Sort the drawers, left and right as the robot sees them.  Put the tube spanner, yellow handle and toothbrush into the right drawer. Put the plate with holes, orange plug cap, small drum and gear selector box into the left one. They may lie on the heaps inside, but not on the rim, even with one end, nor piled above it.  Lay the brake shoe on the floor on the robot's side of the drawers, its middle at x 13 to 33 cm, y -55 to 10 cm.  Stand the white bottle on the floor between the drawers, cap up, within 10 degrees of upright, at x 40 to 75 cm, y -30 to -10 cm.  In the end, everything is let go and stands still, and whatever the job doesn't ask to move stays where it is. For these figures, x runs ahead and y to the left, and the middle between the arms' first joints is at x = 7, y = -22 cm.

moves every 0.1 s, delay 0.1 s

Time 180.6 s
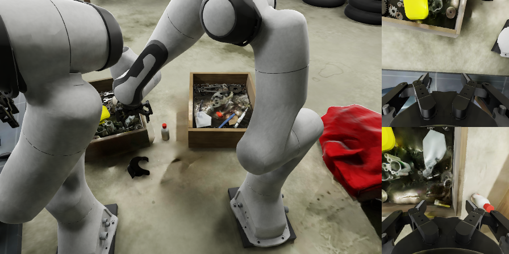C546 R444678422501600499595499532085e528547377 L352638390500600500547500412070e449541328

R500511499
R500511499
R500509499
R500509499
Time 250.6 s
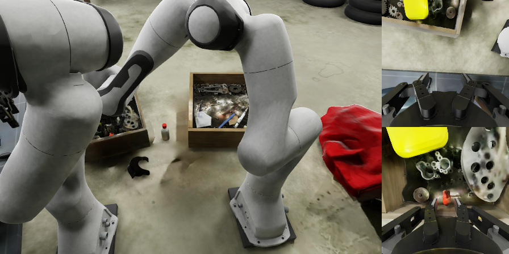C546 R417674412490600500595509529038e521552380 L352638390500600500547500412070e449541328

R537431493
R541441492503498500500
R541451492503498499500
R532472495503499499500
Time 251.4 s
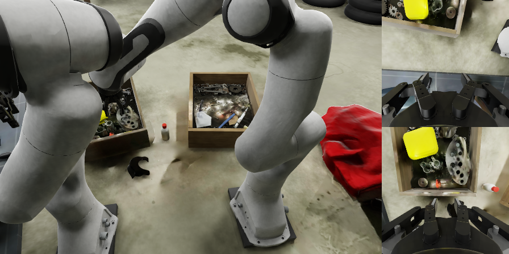C546 R430650409491600501595508530038e535539364 L352638390500600500547500412070e449541328

R501504501
R498502501
R497500501
R497499500
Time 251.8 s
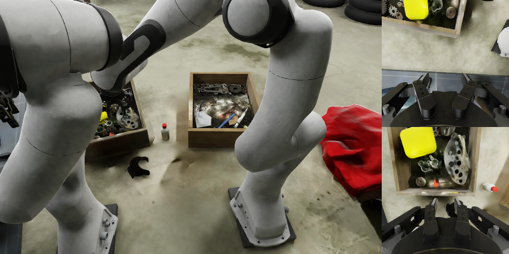C546 R430651409491600501595508531038e535539364 L352638390500600500547500412070e449541328

R498499500
hold
hold
hold
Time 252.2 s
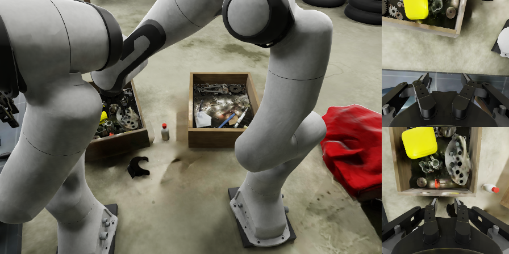C546 R430651410491600501595509531038e535539364 L352638390500600500547500412070e449541328

hold
hold
hold
hold
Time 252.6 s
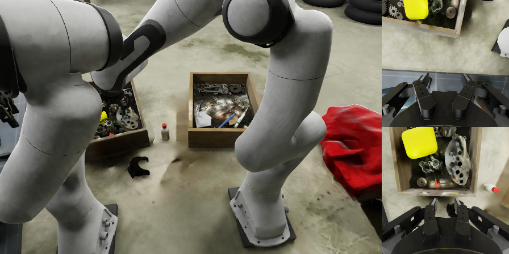C546 R430651410491600501595509531038e535539364 L352638390500600500547500412070e449541328

hold
hold
hold
hold
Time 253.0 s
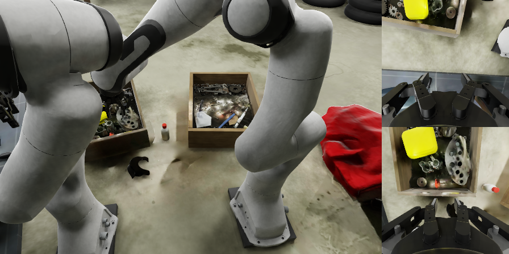C546 R430651409491600501595509531038e535539364 L352638390500600500547500412070e449541328

hold
hold
hold
hold
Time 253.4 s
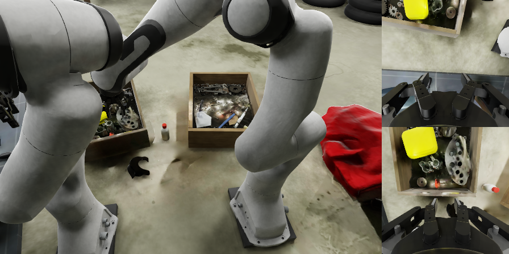C546 R430651409491600501595509531038e535539364 L352638390500600500547500412070e449541328

done
